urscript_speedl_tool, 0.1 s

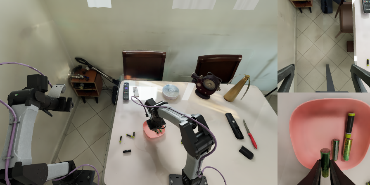R 106 825 391, -1 100 2, 92 0 38, 14. L -389 580 402, 1 88 48, 100 2 -5, 90. Camera 885, 0 76 64, 100 0 0

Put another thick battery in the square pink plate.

speedl(in_tool([-0.004, 0.003, 0.033, 0.00, -0.03, -0.04]), a=5) # right
rq_move(232) # right
speedl(in_tool([0.000, 0.000, 0.000, 0.00, 0.00, 0.00]), a=5) # left
rq_move(0) # left
